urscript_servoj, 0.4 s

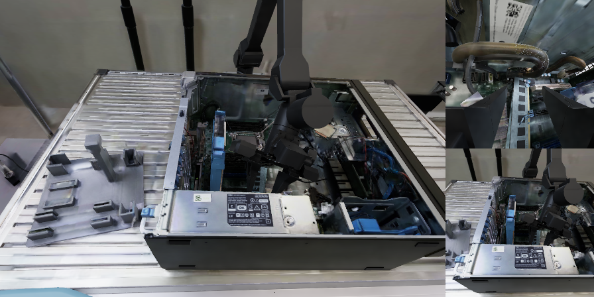R joints 43 114 64 5 24 -1, 408 281 63, 75 14 -64, 41 -86 30, 49. Camera 668 330 471, -57 -34 -75, -56 82 6
servoj([0.7473, 1.9978, 1.1203, 0.0904, 0.4230, -0.0128])
rq_move(111)

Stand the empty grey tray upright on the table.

servoj([0.7479, 1.9625, 1.1239, 0.0496, 0.4223, -0.0137])
rq_move(108)
